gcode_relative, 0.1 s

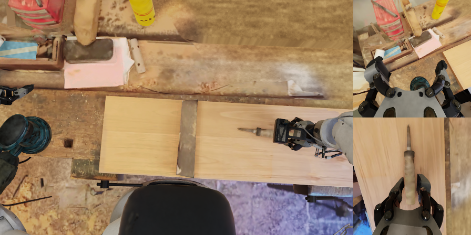R 348 -334 89, 7 54 -84, 99 -12 0, 33. L 456 447 277, 75 -31 -59, -40 -92 -2, 120. Camera 199 -11 1194, 17 1 -99, 4 -100 0

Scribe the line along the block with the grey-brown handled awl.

T1 G91 G1 X0.2 Y-0.3 Z0.5 A-0.2 B0.2 C-0.2 S0.0
